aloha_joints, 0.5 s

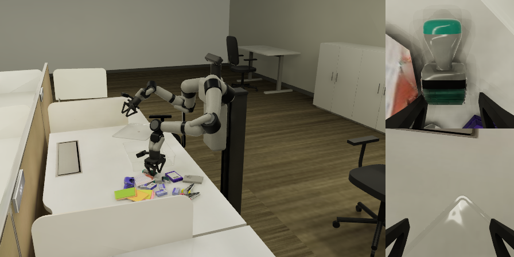R joints 11 44 42 -133 30 75 -35, 502 -406 167, 72 13 -68, 17 -99 -1, 89. L joints -37 49 -49 -113 20 83 -34, 442 209 19, -2 0 -100, -76 -65 1, 55. Torso joints 669. Base. Camera 771 1770 845, -30 -89 -34, -95 32 0
[-0.637, 0.855, -0.853, -1.966, 0.345, 1.455, -0.589, 0.61, 0.198, 0.772, 0.741, -2.315, 0.531, 1.310, -0.618, 0.99, 0.669, 0.000, 0.000, 0.000]

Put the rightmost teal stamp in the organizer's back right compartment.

[-0.637, 0.843, -0.853, -1.953, 0.342, 1.451, -0.583, 0.00, 0.198, 0.772, 0.741, -2.315, 0.531, 1.310, -0.618, 0.99, 0.669, 0.000, 0.000, 0.000]
